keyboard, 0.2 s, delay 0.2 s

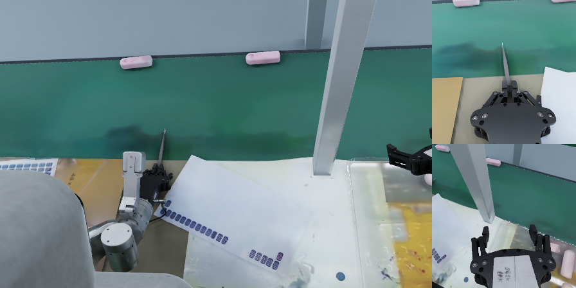R 251 575 341, -26 56 79, 95 -3 32, 70. L -253 818 462, 10 41 91, 99 1 -12, 8. Camera 830, -11 84 54, 99 13 0

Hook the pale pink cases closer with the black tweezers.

L> a1 r3 w4 q1 l2 x8
